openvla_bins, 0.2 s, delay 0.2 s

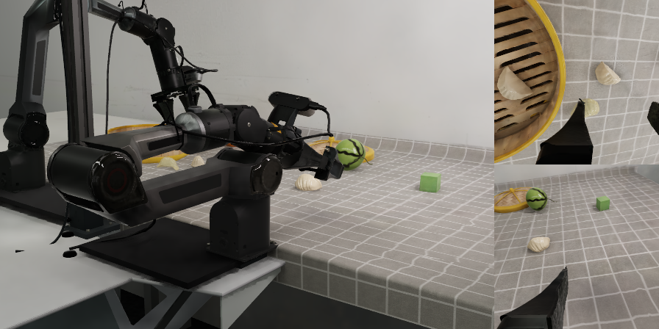R 114 -3 1071, 61 27 74, 71 23 -67, 100. L -160 -108 1519, 24 96 12, 77 -12 -63, 67. Camera 336, 0 -98 -22

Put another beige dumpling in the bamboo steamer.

128 128 128 128 128 128 255 145 131 113 134 153 133 179
